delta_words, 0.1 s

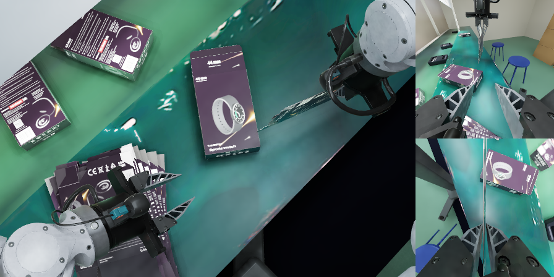R 207 817 293, -15 99 2, -44 -8 90, 4. L -42 836 132, 74 48 46, 51 5 -86, 40. Camera 983, 0 97 25, 100 0 0

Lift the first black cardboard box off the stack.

R right 46 down 25 away 25 tipaway 6 ccw 5 tipright 3 close 4 L right 29 down 3 away 18 tipaway 2 ccw 2 tipright 6 open 1
